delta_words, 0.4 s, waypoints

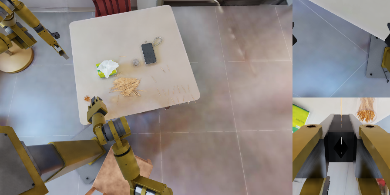R -279 802 199, -36 77 52, -69 16 -71, 0. L -499 818 496, 2 100 -1, 64 -2 -77, 90. Camera 952, 1 97 25, 100 -1 0

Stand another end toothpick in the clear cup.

R left 6 tipnear 1 cw 1 tipleft 2 close 1 L up 1 away 2 tipaway 0
